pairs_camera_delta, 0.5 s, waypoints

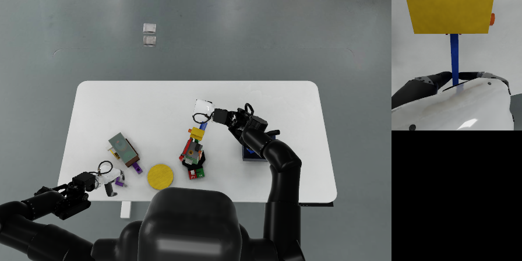R 40 -54 1211, 9 22 97, -92 -35 16, 7, tips -20 121 199, -21 156 219, -32 110 174, -53 115 167, -72 125 156. L -318 235 1182, 35 67 65, 27 -74 62, 63, tips 29 103 190, 30 197 197, 39 126 149, 60 131 142, 82 135 135. Camera 1221, -2 -40 -92

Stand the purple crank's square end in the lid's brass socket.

R: position x=+0 y=+0 z=+0 grip=-7 thumb thumb_x=+0 thumb_y=-1 thumb_z=+0 middle middle_x=+0 middle_y=+0 middle_z=+0 ring ring_x=+0 ring_y=+0 ring_z=+0 | L: position x=-1 y=+16 z=+16 rotation rx=-0.5 ry=-0.5 rz=+0.2 grip=+5 thumb thumb_x=+0 thumb_y=+1 thumb_z=+0 index index_x=+0 index_y=-1 index_z=+0
